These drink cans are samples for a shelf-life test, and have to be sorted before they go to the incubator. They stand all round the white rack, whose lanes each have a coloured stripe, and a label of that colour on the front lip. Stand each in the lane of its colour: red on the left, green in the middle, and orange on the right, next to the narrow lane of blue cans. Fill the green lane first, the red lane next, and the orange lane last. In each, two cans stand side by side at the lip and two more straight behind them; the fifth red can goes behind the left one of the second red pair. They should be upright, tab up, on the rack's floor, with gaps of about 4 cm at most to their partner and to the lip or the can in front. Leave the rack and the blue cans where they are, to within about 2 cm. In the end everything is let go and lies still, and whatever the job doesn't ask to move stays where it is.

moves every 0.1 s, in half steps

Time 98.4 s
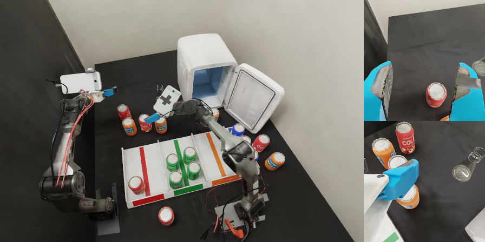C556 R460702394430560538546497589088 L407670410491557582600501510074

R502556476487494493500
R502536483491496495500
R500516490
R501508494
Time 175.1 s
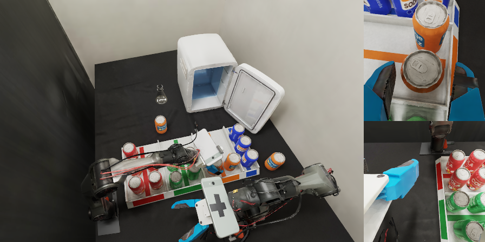C556 R498678264419557485480498598088 L547715333560577524538499407066

L442476477495502514500
L455452482495502514508
L474434490496500511508
L477470493495500514500
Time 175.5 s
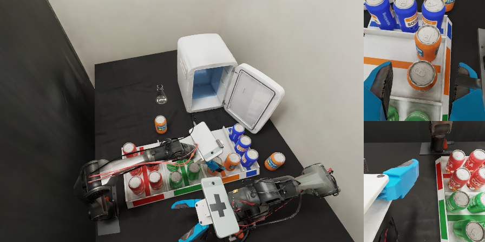C556 R498678264419557485480498598088 L547697332563573525537499407073

L471516492493500518500
L466556489492500522500
L464570490492500522500
L468568492493500521500
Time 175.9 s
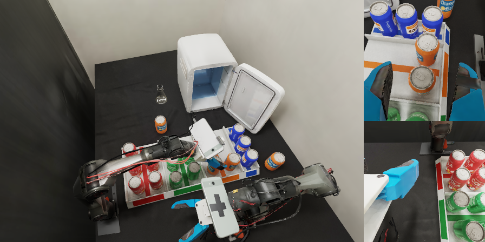C556 R498678264419557485480498598088 L546694332564573525537499407074

L468568492493500521500
L472560494493500518500
L481546495495500514500
L489530499497500510500
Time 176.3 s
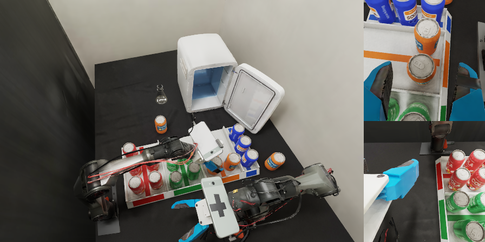C556 R498678264419557485480498598088 L543700330558578522537499407074

L496514501
hold
L503496500
L503494500
L503494500
L503494500
L503496500
L501496502
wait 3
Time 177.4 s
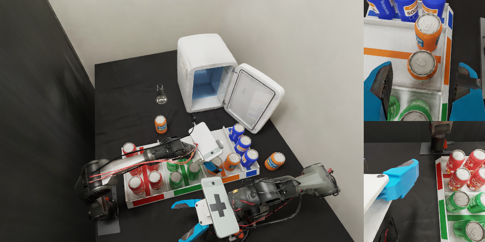C556 R498678264419557485480498598088 L542701330557579522537500407074

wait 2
L479496509500496500500
L456494519500490503500
L432488527500484503500
L420482534498482501500
L414480536498480501500
